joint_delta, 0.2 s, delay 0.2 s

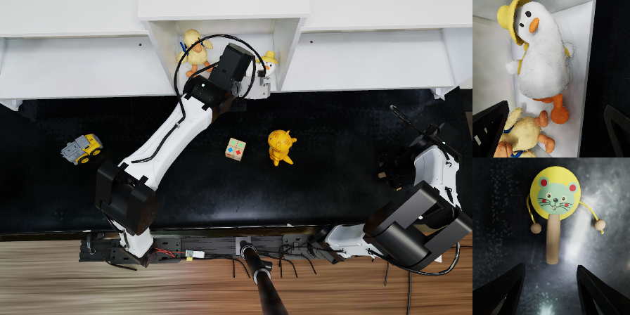R joints -44 95 59 -49 4 30, 205 -467 47, 2 -11 -99, -97 -25 1, 50. L joints -34 112 99 -38 -7 63, 445 -28 174, 59 -25 -77, -79 0 -61, 91. Camera 53 -1 870, 25 -2 -97, -3 -100 2

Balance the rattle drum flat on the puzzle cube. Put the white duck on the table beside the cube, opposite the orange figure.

R500500500500500500499 L505498510503488499501
